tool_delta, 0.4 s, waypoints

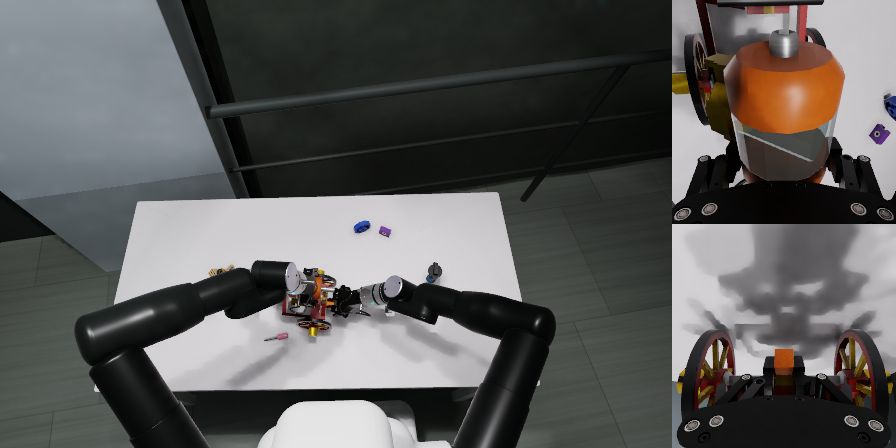R -16 1225 372, -71 70 7, -10 0 -99, 14. L -58 1090 373, 27 94 22, 9 -25 96, 61. Camera 1277, 0 89 46, 100 0 0

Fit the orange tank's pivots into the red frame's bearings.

R500500500500500500486 L502497511500500500483
